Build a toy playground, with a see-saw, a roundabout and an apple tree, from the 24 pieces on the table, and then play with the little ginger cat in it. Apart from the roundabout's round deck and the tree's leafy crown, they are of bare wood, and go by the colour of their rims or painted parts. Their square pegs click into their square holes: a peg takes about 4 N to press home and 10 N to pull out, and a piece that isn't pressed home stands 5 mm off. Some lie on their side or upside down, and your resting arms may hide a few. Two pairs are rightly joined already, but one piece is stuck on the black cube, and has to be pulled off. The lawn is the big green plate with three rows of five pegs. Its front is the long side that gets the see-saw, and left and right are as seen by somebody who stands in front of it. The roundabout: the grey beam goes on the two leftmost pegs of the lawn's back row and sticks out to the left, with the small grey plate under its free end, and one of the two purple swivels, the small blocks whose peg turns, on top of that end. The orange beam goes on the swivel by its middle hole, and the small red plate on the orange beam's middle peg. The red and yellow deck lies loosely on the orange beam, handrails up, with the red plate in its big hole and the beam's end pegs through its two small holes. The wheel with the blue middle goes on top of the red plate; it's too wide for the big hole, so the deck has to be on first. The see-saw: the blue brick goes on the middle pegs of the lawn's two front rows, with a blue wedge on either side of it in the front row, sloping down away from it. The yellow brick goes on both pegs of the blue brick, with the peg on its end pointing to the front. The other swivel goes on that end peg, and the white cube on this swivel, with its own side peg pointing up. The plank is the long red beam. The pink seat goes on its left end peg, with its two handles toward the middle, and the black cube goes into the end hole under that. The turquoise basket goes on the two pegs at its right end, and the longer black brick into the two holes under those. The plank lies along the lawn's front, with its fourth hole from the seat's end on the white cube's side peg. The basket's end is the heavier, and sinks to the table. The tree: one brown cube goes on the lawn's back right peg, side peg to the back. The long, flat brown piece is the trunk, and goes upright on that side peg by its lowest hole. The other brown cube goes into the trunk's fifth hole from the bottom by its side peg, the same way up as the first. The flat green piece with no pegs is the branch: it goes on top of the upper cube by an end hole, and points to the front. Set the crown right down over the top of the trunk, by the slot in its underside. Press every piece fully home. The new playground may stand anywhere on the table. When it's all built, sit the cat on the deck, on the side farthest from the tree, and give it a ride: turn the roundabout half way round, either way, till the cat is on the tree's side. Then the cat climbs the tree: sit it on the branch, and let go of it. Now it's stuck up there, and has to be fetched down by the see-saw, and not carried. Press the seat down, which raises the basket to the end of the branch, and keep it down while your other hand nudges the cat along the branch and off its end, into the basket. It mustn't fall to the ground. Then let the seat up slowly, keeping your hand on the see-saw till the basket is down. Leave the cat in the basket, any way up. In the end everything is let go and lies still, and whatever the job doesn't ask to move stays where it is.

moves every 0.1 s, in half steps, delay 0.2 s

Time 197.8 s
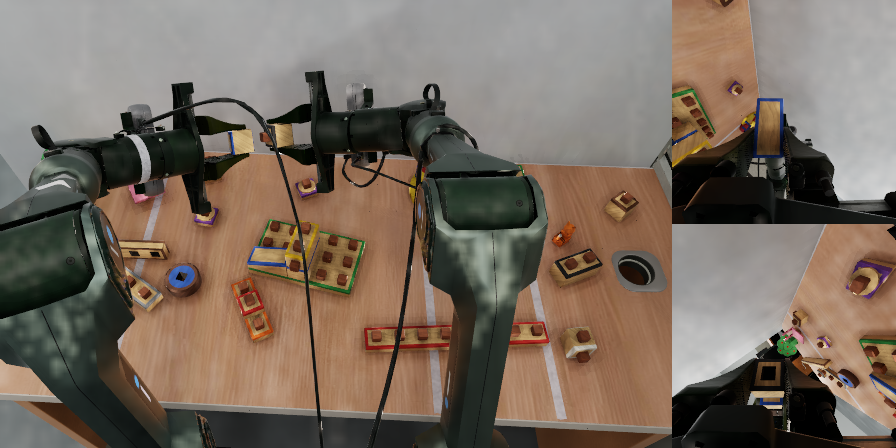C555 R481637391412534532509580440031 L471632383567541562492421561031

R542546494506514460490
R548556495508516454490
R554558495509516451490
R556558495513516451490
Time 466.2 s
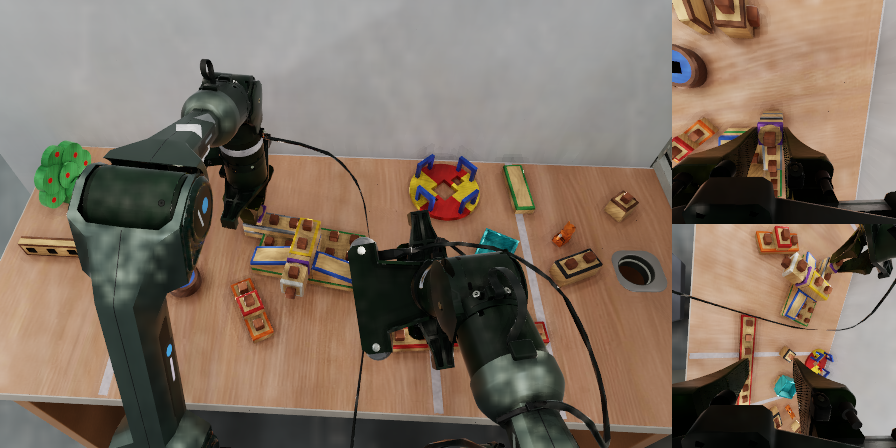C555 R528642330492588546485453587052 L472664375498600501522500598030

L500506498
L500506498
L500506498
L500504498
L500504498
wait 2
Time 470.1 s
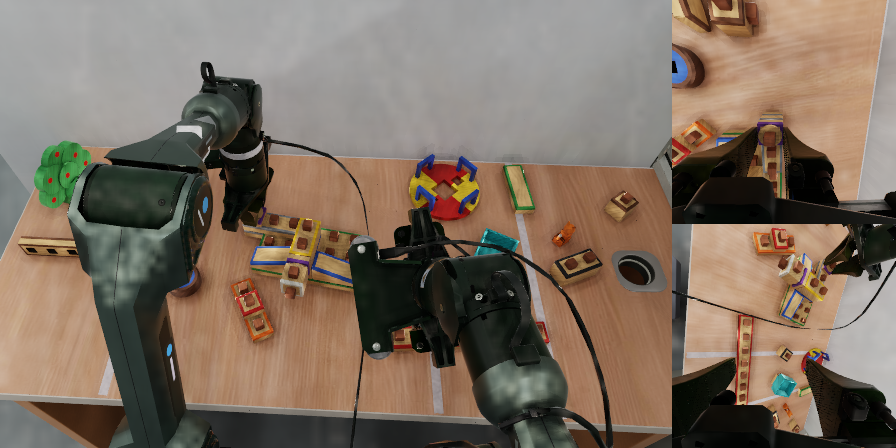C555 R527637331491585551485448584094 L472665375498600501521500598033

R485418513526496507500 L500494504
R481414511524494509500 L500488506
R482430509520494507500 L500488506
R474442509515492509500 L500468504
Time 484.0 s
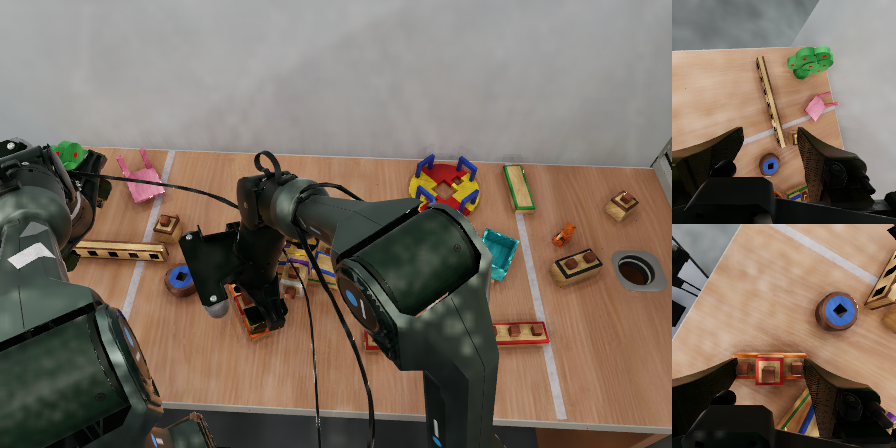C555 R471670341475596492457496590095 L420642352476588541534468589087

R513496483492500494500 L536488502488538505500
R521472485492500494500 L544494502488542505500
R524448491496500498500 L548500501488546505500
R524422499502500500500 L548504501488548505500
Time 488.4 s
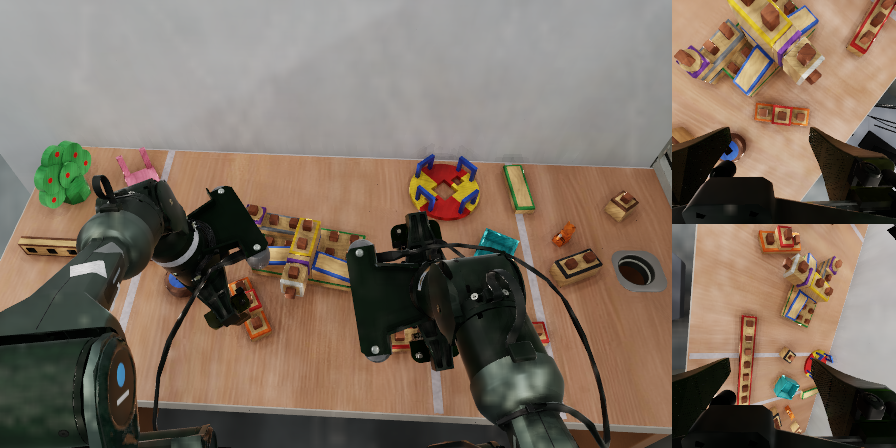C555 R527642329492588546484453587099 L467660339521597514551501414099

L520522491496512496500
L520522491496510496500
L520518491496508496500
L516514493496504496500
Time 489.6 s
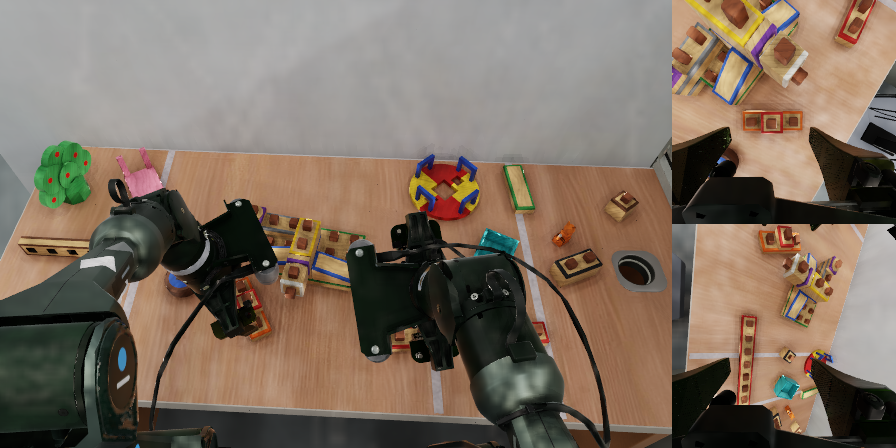C555 R527642329492588546484453587099 L470664337524596511543500410099

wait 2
L502516502
L502528506500498500500
L502530508
L502526508
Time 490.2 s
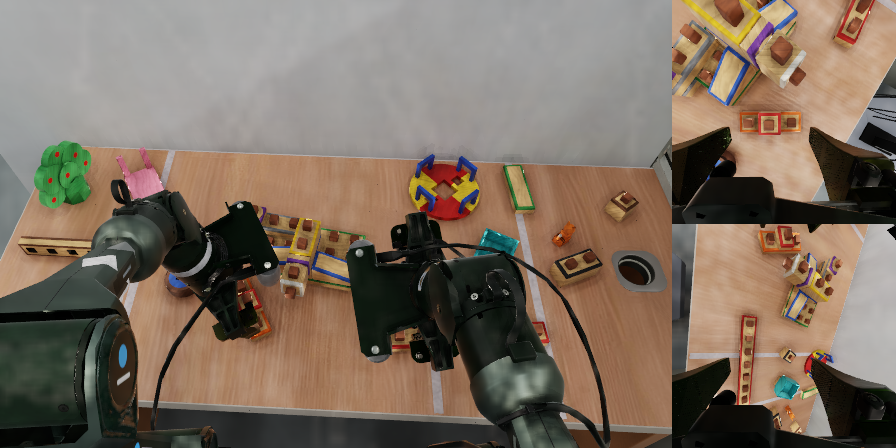C555 R527642329492588546484453587099 L471666337524597510543498410099

L502522508
L504520506
L504518506
L502512506
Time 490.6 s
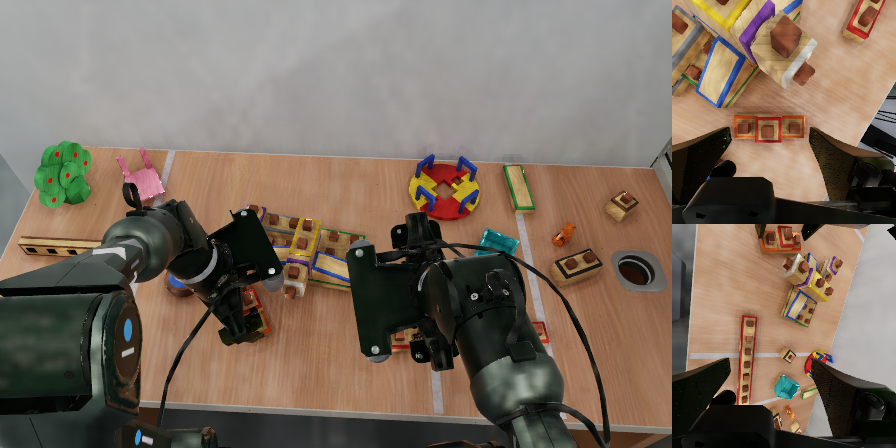C555 R527642329492588546484453587099 L471670338524596510544498410099

L502512506
L502514504
L502514504
L500508502
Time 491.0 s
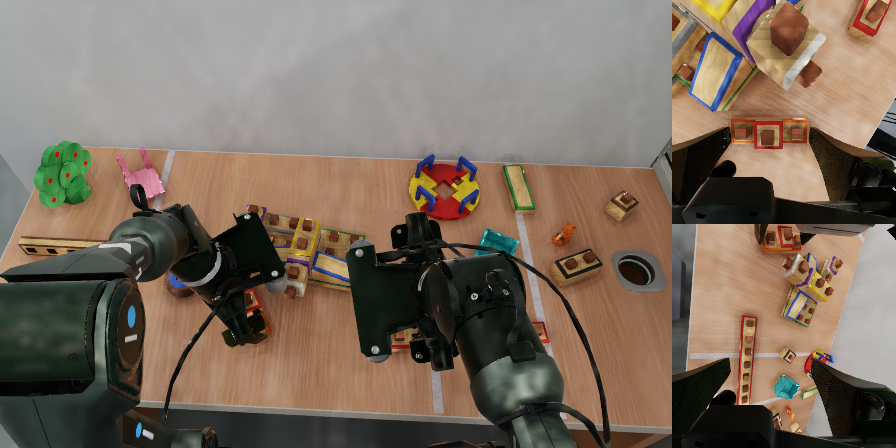C555 R527642329492588546484453587099 L472672338524596510544499410099

L500502504
L500500502500500502460
L500500502500500502460
L498500502502500502460
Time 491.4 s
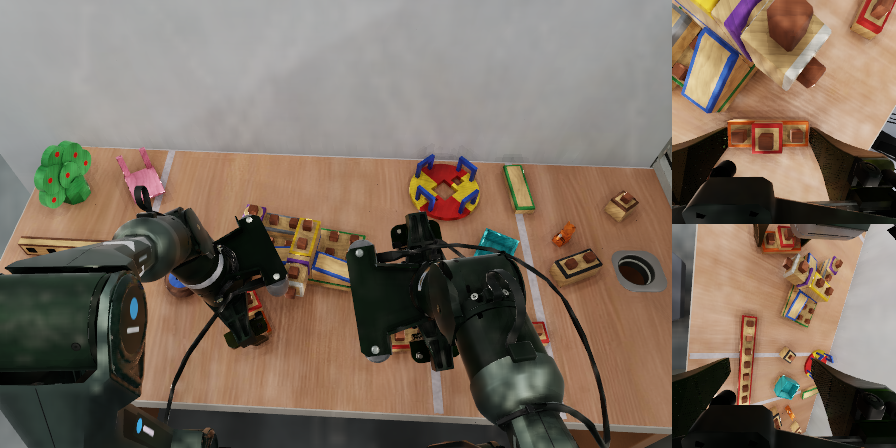C555 R527642329492588546484453587099 L472673338524596510544499410095

L498500502502500502460
L498500502502500502460
hold
hold
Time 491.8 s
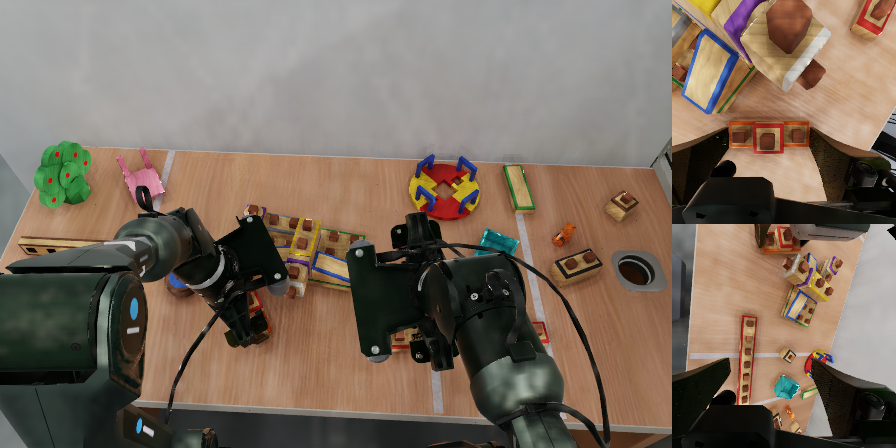C555 R527642329492588546484453587099 L472673338524596511544499410095

hold
hold
L498480502
L498458502500500500490
L502440502
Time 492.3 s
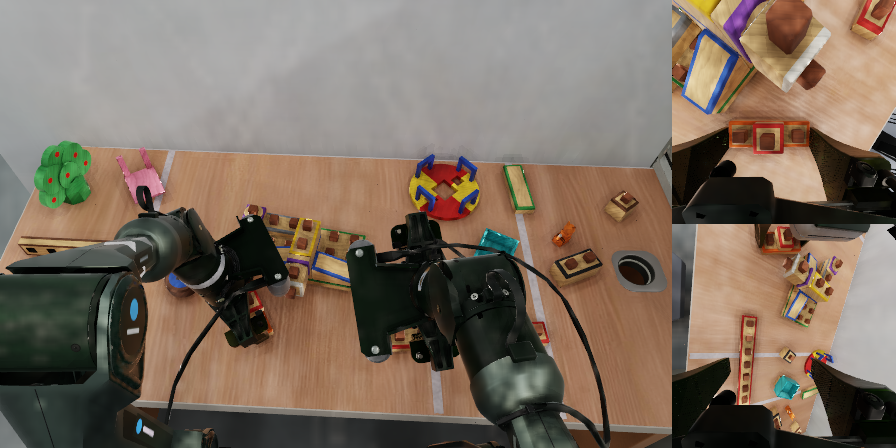C555 R527642329492588546484453587099 L472673338524597511544499410095

L506430500
L508428492496494496490
L507428486496488498490
L509432482498478500490
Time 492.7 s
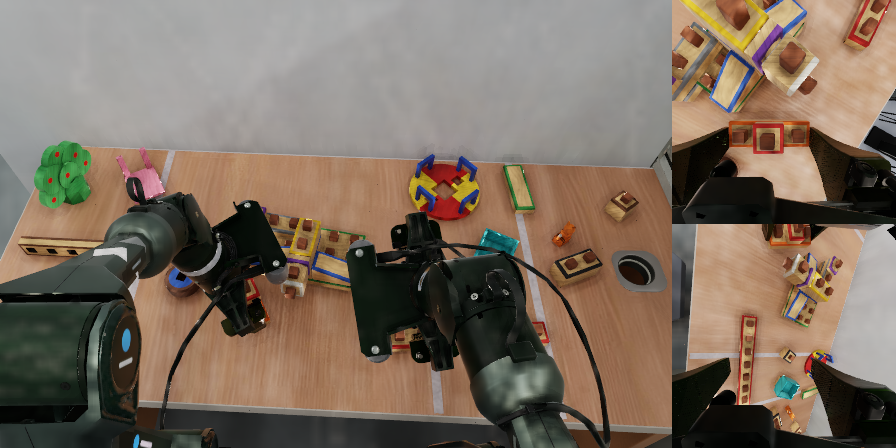C555 R527642329492588546484453587099 L472664340523597513545501411095

L507436480498472500490
L505440486500464500490
L504440492502460500490
L504442504504456498490
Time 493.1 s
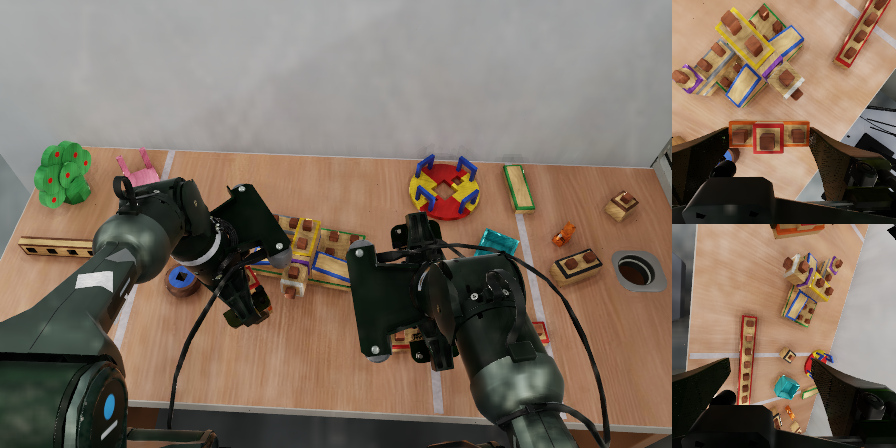C555 R527642329492588546484453587099 L473655338520597516557502418095

L503442512506454498490
L501444524510454495490
L500442532512454493490
L500442546514456491490
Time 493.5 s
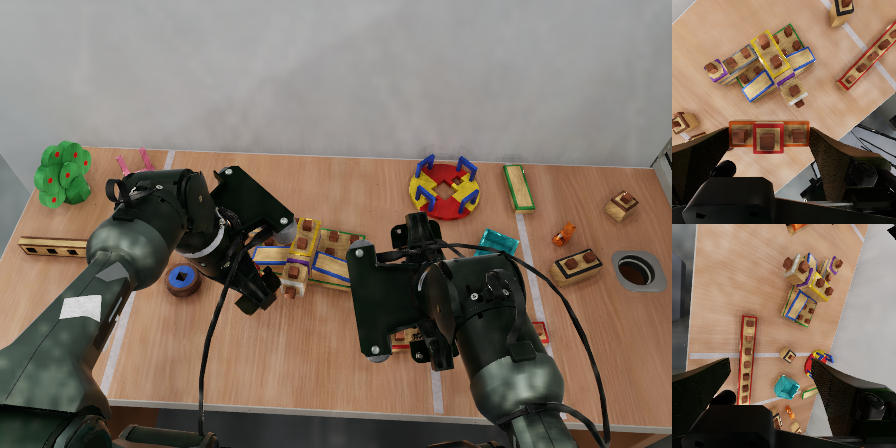C555 R527642329492588546484453587099 L474647339515596523575504434095

L501440556514456491490
L500444568514460491490
L498450576513462489490
L496462584511466489490
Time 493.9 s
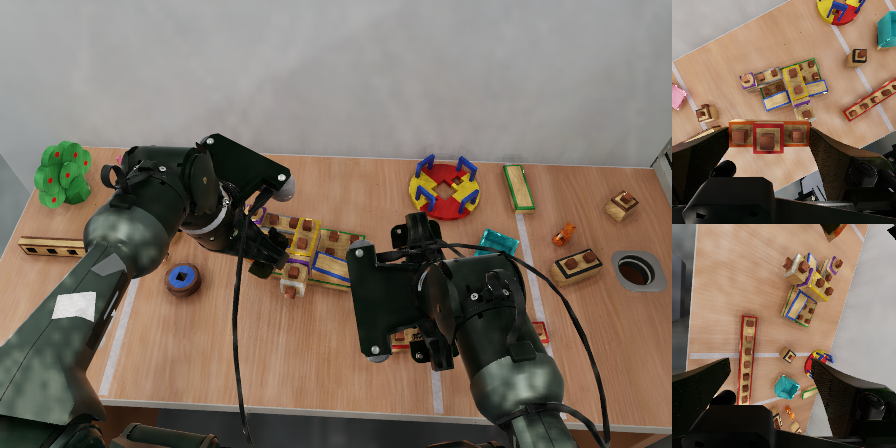C555 R527642329492588546484453587099 L474639347512593534589505454095

L495470590512470491490
L494478570510478493490
L490490569506482496490
L488498571504484496490
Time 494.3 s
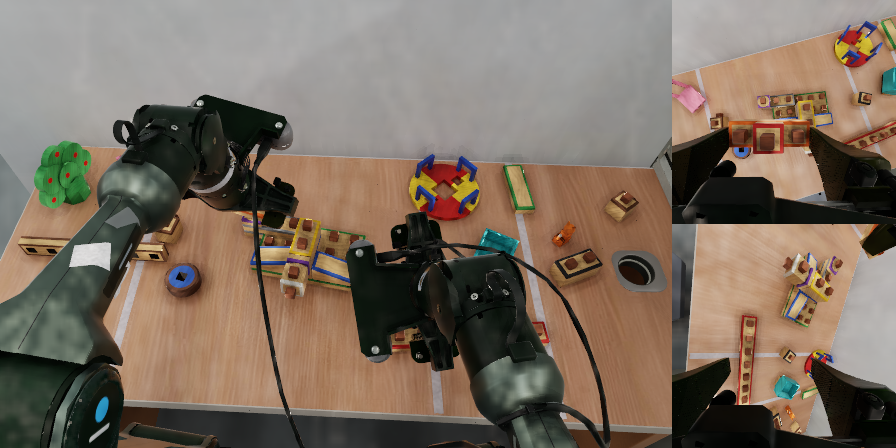C555 R527642329492588546484453587099 L474635360510591540595503469095

L486510571500486498490
L485518565498488498490
L485532551494490500490
L486542543490492501490
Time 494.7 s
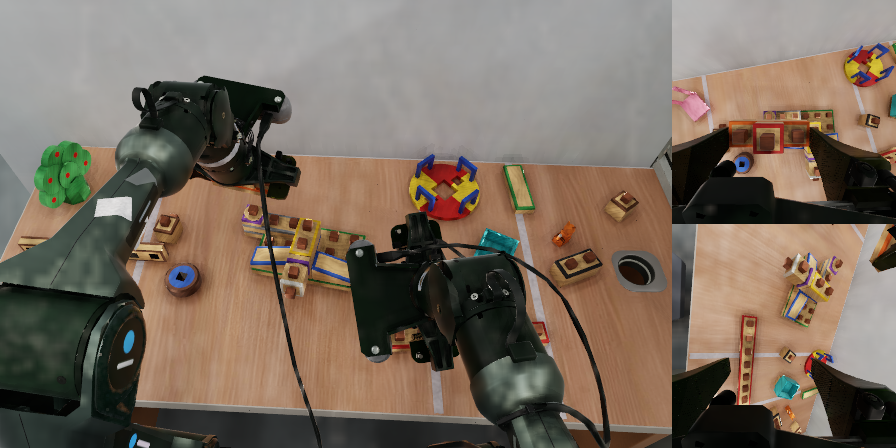C555 R527642329492588546484453587099 L474638370509591540597502475095

L487548529488494501490
L489544519488496501490
L491536511490496501490
L490526509492498500490
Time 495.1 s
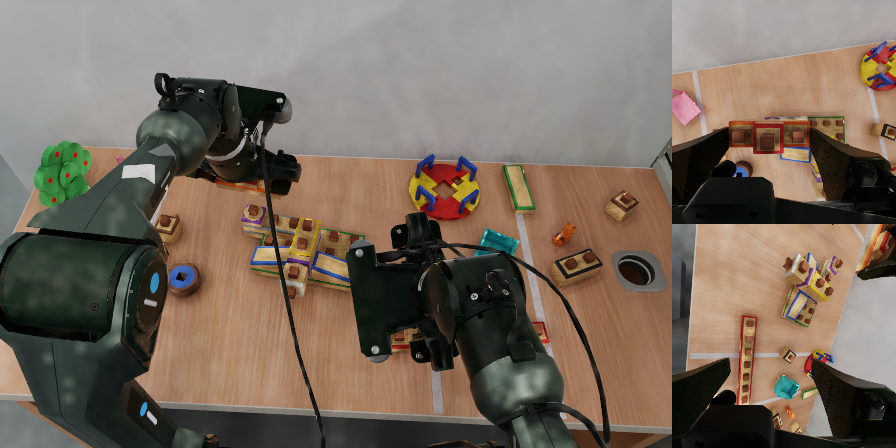C555 R527642329492588546484453587099 L473647374507594533597501478095

L490516509
L492510508496498500490
L492508506
L492510504496498500490
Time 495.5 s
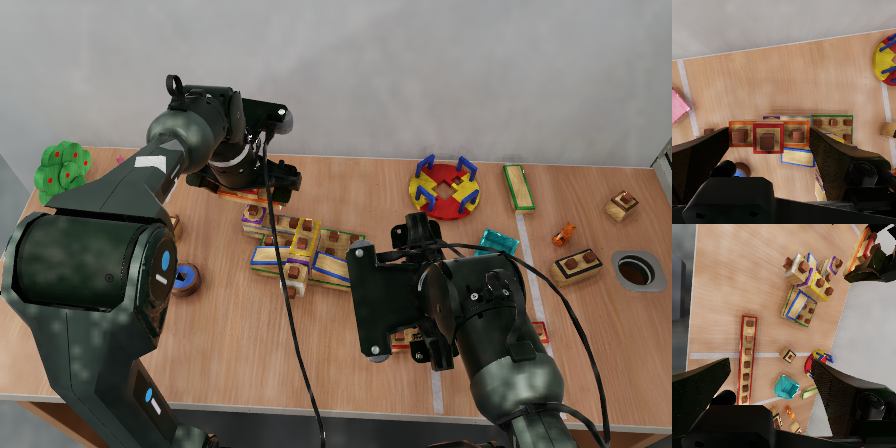C555 R527642329492588546484453587099 L472652374506596529598500478095

L492510504
L492512502496498500490
L492510502
L492506502
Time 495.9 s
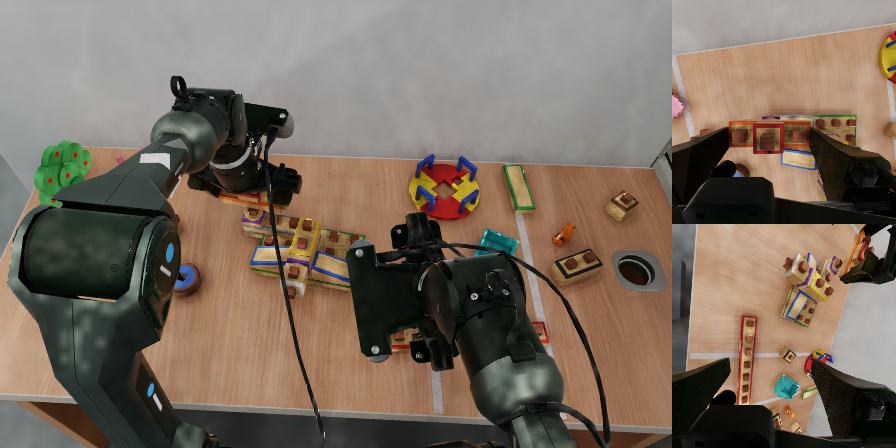C555 R527642329492588546484453587099 L472654375506596527598500478095

L492502502
L494498502
L494498502
L492498500
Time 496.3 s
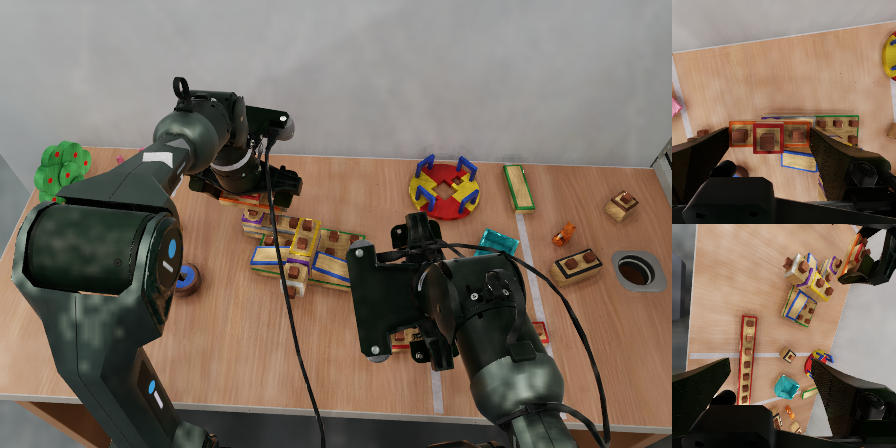C555 R527642329492588546484453587099 L472655375506596526598500478095

L494498500
L496498500
hold
hold
hold
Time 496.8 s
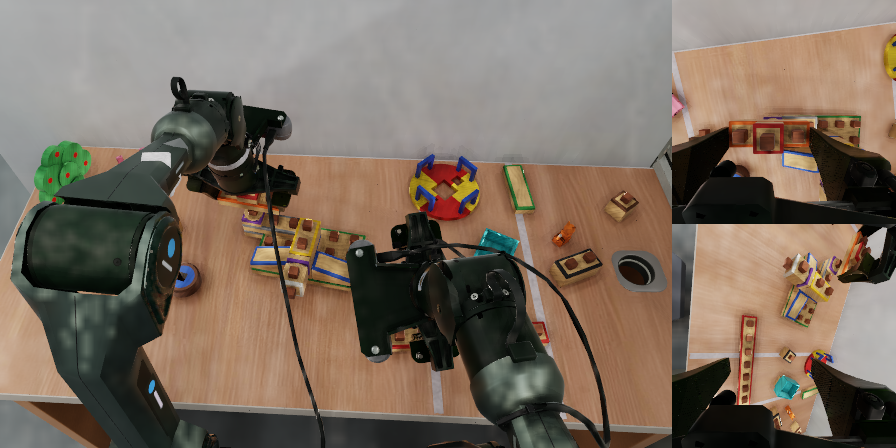C555 R527642329492588546484453587099 L471655375506596526598500479095

L500504500498500498490
L500508500
L500514500
L502516500500502496490
L504512500
L504508500
L504504500
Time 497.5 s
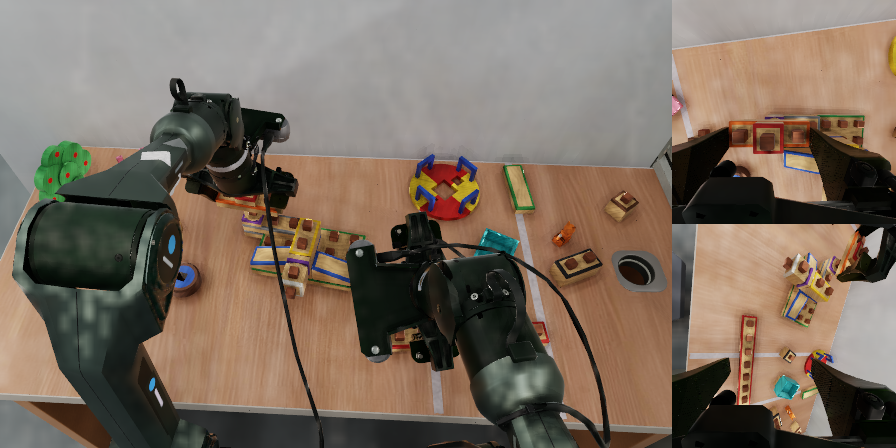C555 R527642329492588546484453587099 L471657375506597525598499478095

L504504500
L504504500
L504504500
hold
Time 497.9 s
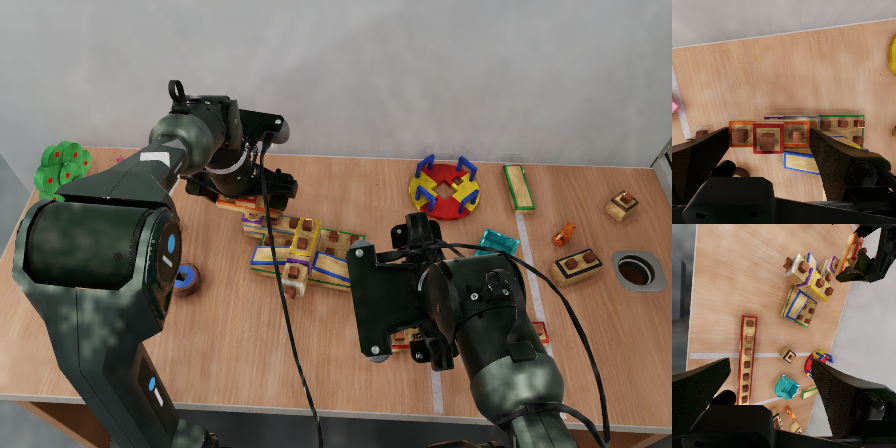C555 R527642329492588546484453587099 L471657375507596526598499478095

hold
hold
hold
hold
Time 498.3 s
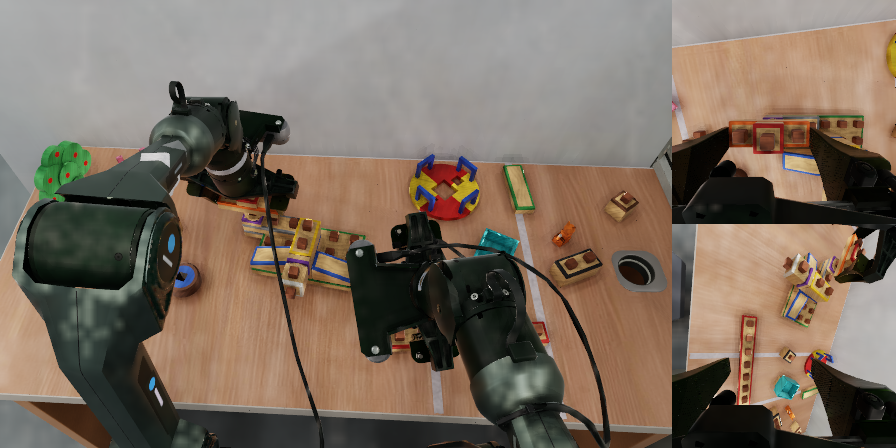C555 R527642329492588546484453587099 L471658375507596526598498478095

L502502500
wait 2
L502504500
L502506500
L500508500
L500510500
L500512500
L500514500
L500514498
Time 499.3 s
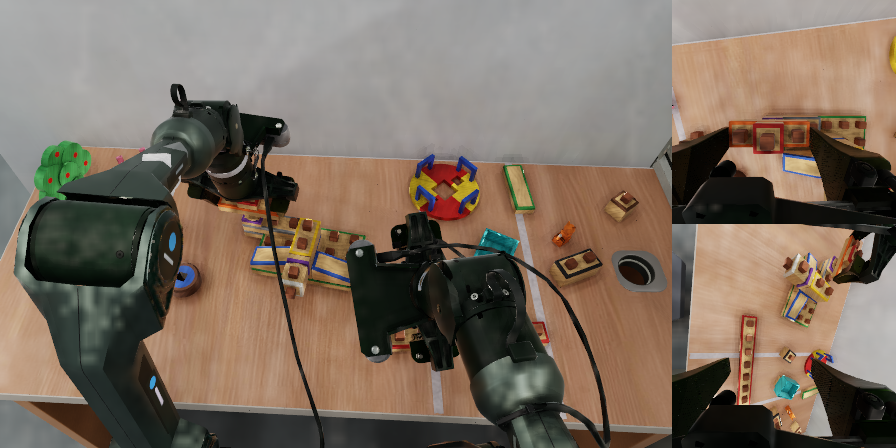C555 R527642329492588546484453587099 L471659375508596526598498479095

L500510500
hold
hold
hold
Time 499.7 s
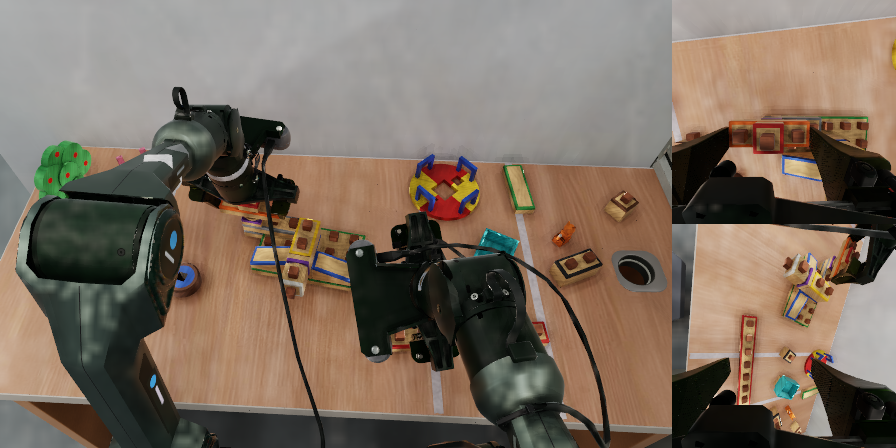C555 R527642329492588546484453587099 L471660375508596526598498479095

hold
L498512492494500500490
L497520486490500501490
L497528480486500503490
L497534476484500503490
L497532474484500503490
L497530472484500503490
L497530472484500503490
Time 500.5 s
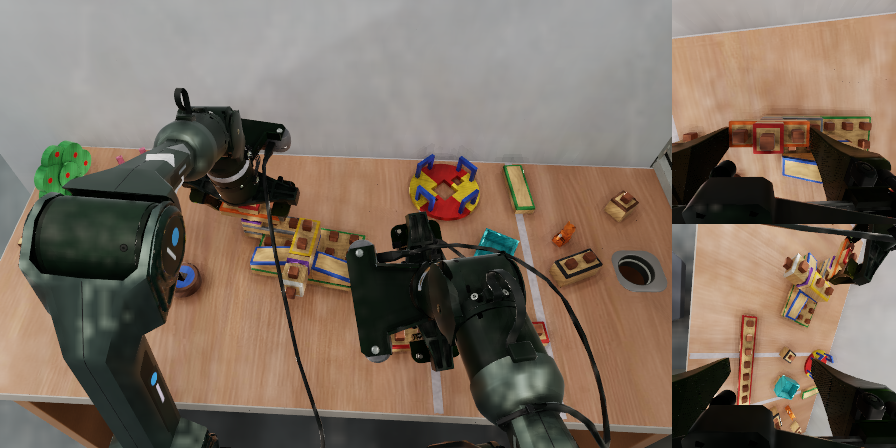C555 R527642329492588546484453587099 L471662375507597525598498479095

L497528474484500503490
L497530472484500503490
L497530472484500503490
L497516486492500500490
L500502496498500500490
L500502500500500500490
L500504502502500500490
L500504502
L500504502
L500506502
L500504502
L500504502
L500504502
L500504502
L500504502
L500504502
L500504502
L500504502
L500504502
L500504502
L500502500
L500500500
L498500500500508500490
L498500500500516500490
L500500500500526500490
L500500500500532500490
L500500500498538500490
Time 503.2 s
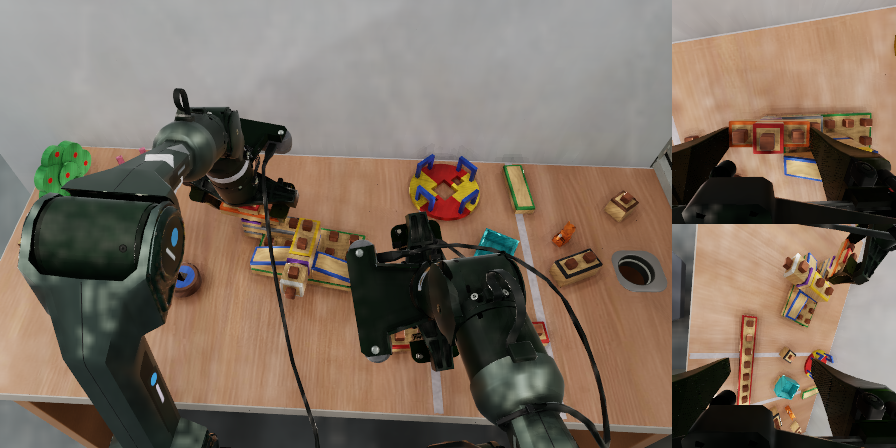C555 R527642329492588546484453587099 L471662375509596525596499471095

L502498500498542500490
L502498500498542500490
L502500500498538500490
L502498500498530498490
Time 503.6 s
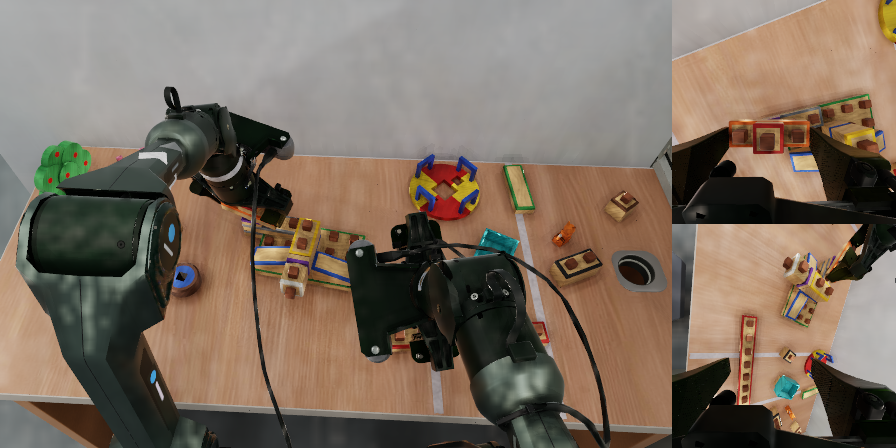C555 R527642329492588546484453587099 L471662375514596523587499451095

L502498500498524498490
L502498500498514498490
L502498500498506498490
hold
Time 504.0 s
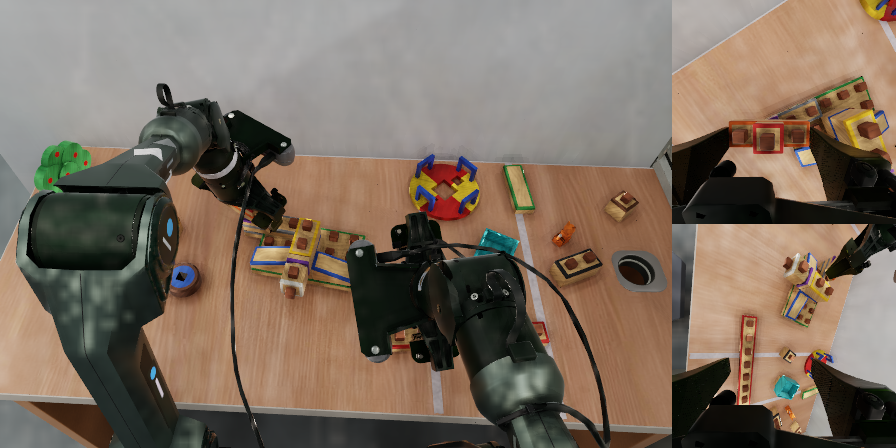C555 R527642329492588546484453587099 L471662375517596520579499438095

hold
R502500506498508502460 L502500500498500498514
R505498512496516506460 L502500500498500498506
R509496520497528510460 L502500500498500500505
